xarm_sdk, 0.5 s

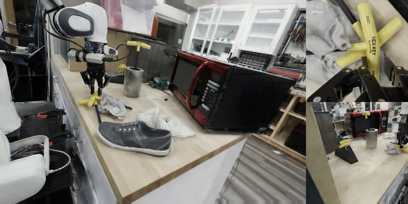R 342 -8 50, 2 -8 -100, -69 72 -7, 31. Camera 129 -654 313, 61 70 -38, 79 -59 19
arm.set_servo_cartesian([342.5, -7.9, 49.6, -175.9, -2.3, -136.4])
arm.set_gripper_position(302)

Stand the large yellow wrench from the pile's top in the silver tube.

arm.set_servo_cartesian([344.3, -11.3, 45.8, -175.7, -3.1, -136.0])
arm.set_gripper_position(0)
